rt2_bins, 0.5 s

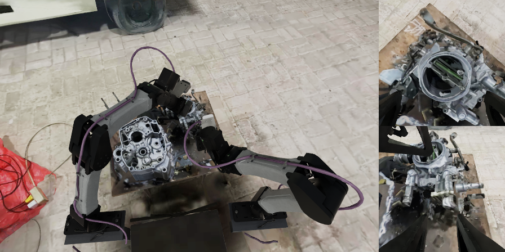R 306 -121 133, 84 19 -51, 22 -97 0, 32. L 429 -38 152, 39 -42 -82, -64 -77 9, 90. Camera -118 -36 872, 52 -4 -85, -7 -100 0

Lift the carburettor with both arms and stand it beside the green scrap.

0 144 128 122 130 125 130 124 134 117 113 126 126 128 0
